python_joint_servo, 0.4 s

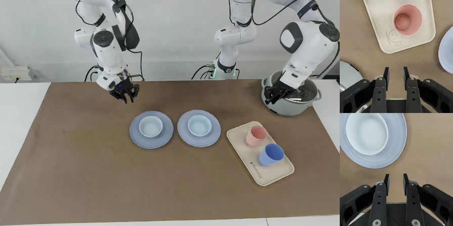R joints 11 -12 11 -131 8 120 14, 440 -196 163, -1 9 -100, 7 -99 -9, 28. L joints 9 -9 -5 -119 -7 109 5, 505 450 219, 0 -9 -100, 7 -99 9, 27. Camera 1024 -25 892, -57 3 -82, 3 100 1
right.servo_j([0.191, -0.202, 0.193, -2.278, 0.145, 2.101, 0.252])
right.gripper.move(0.028)
left.servo_j([0.156, -0.164, -0.093, -2.075, -0.115, 1.906, 0.088])
left.gripper.move(0.027)

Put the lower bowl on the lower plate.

finish()
